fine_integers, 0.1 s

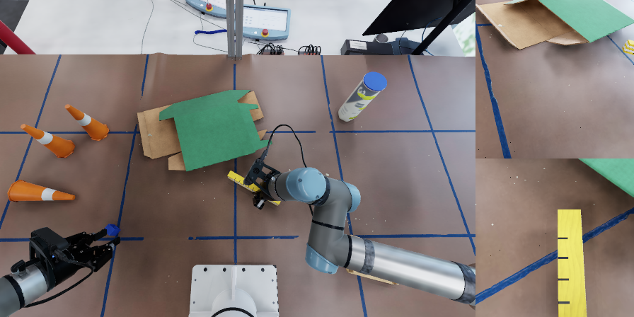R 356 -86 25, 15 28 -95, 86 -50 -1, 23. L 209 358 104, 50 -42 -76, -42 -88 21, 54. Camera 188 -8 796, 35 -1 -94, -2 -100 1
35623,-8631,2533,-25537,-14627,-4137,2300,20920,35792,10426,26154,-4877,8548,5421

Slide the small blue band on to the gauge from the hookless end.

35624,-8642,2515,-25539,-14626,-4136,50,18705,43066,7754,25276,-8097,10995,5389
